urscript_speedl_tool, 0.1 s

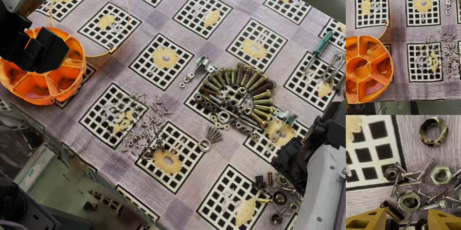R 249 703 145, 2 100 5, 66 2 -75, 33. L -216 438 313, 29 88 37, 78 1 -63, 94. Camera 749, 0 93 37, 100 0 0

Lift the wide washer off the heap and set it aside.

speedl(in_tool([-0.004, 0.001, 0.013, -0.01, -0.05, 0.00]), a=5) # right
rq_move(165) # right
speedl(in_tool([0.000, 0.000, 0.000, 0.00, 0.00, 0.00]), a=5) # left
rq_move(0) # left
